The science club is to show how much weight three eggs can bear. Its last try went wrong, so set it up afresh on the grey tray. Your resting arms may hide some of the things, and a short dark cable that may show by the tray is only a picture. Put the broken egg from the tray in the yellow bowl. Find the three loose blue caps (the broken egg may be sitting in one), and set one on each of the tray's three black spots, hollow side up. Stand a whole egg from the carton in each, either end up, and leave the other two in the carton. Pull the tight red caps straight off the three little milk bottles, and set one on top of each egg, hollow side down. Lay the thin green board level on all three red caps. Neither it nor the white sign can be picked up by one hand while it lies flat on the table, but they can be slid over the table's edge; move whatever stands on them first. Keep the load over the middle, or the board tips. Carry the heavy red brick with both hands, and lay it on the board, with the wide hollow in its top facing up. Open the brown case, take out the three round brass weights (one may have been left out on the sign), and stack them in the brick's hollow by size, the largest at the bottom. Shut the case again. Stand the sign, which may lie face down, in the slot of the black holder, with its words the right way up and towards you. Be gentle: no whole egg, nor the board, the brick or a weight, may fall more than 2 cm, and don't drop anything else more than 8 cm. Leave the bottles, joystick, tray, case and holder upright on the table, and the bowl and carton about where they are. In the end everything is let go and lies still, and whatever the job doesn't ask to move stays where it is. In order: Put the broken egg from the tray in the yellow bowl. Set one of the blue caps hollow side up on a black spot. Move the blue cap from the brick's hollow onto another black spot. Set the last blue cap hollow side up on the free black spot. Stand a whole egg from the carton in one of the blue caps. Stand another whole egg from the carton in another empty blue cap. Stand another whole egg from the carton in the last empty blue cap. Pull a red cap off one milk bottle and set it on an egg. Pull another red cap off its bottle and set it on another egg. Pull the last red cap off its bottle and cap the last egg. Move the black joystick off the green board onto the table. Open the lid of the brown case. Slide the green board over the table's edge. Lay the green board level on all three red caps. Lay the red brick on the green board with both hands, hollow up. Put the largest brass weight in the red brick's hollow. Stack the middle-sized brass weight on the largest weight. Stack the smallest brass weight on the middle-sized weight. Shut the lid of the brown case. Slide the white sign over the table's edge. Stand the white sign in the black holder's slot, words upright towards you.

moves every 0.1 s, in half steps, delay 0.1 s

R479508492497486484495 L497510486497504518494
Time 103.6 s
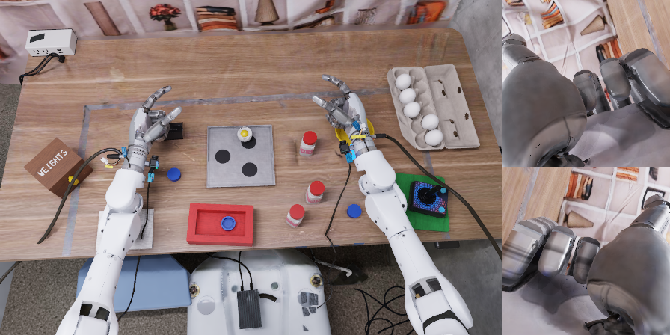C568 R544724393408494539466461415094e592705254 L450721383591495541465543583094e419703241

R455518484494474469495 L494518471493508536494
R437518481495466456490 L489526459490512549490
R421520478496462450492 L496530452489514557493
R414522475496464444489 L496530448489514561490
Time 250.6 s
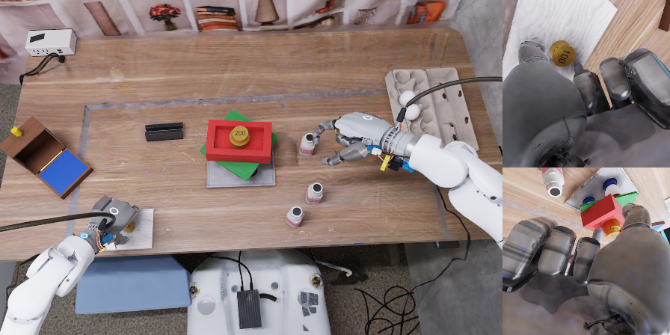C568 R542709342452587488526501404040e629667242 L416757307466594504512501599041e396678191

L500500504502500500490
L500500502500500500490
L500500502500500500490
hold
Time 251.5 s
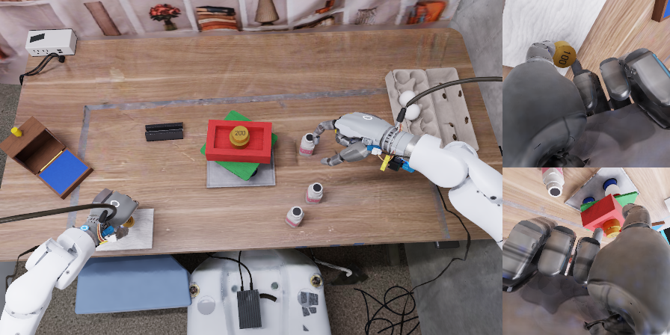C568 R542709342452587488526501404040e629667242 L422748312466594503514502599029e394679197

L599444574504512500490
L612438581502514498490
L618436585502516498490
L616434587504516500490
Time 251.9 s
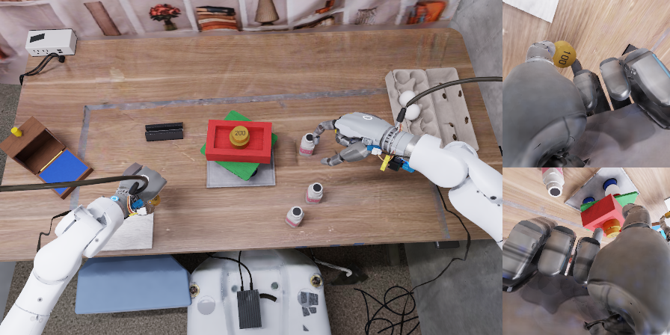C568 R542709342452587488526501404040e629667242 L441738326466594506522502597029e394683216

L612436583504514500490
L610438579504514498490
L608440579502514498490
L608438581502514500490
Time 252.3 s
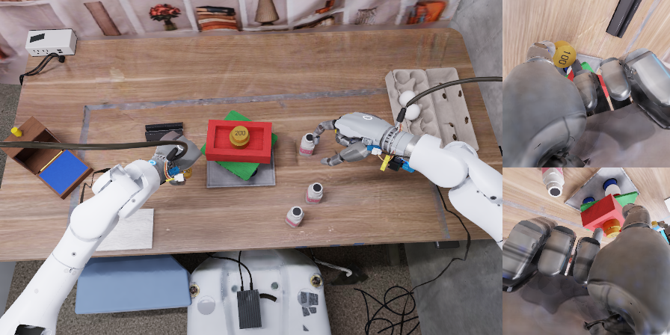C568 R542709342452587488526501404040e629667242 L463728341467594509531501595029e400688240

L610436585504514500490
L606438581504512500490
L601442574502512500490e555468617
L580452560502510502490e541460593
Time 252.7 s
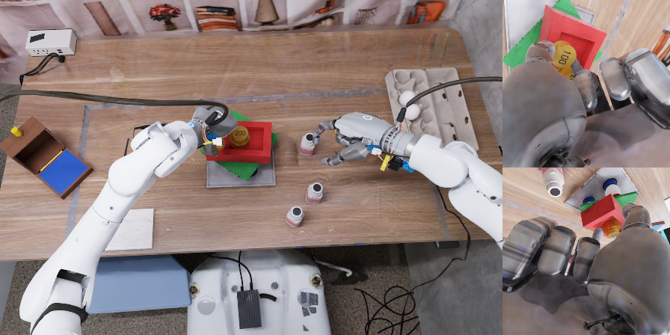C568 R542709342452587488526501404040e629667242 L484718355469594513539501592029e412688262

L560460549502508502490
L532478527
L509490511
hold
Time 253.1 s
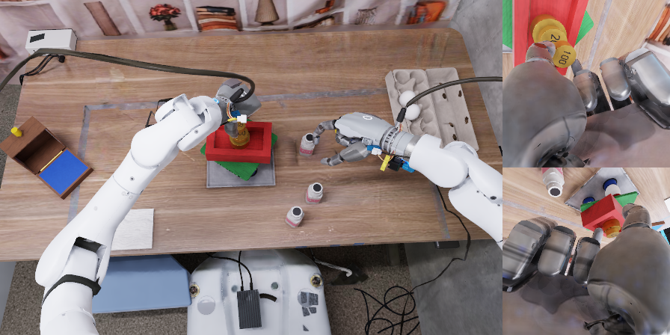C568 R542709342452587488526501404040e629667242 L491713361469594514542500591029e417684272

hold
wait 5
L500524498
L502546496
L502552494
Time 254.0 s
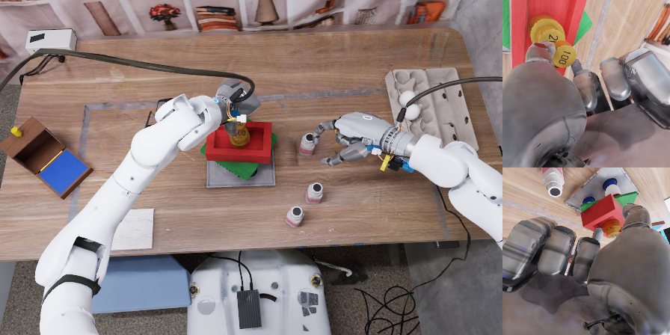C568 R542709342452587488526501404040e629667242 L491715362469594515542499591029e417684272

L502538494
L500518498500500500521
L500510498500500500521
L500506500500500500513e492494501
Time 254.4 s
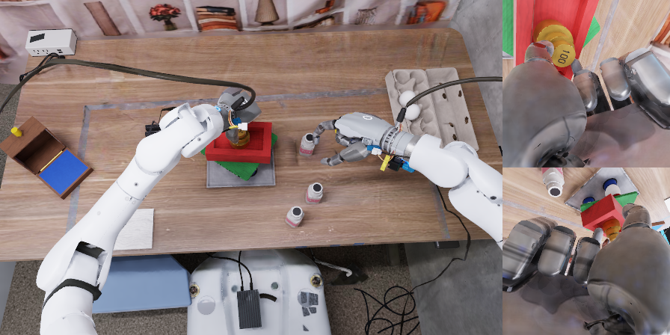C568 R542709342452587488526501404040e629667242 L492720361468594515542500591042e417686270

L500504498e492494501
hold
hold
hold
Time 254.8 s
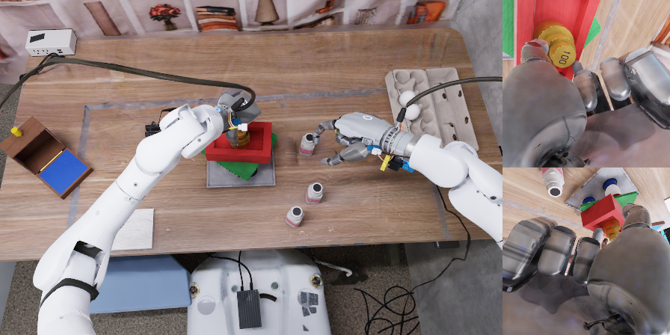C568 R542709342452587488526501404040e629667242 L492721361468594515542500591043e416685271

hold
L500470504
L498438506498498498500
L451428510495492486500
L407442509490488473500
L373466510490482477500e423470454
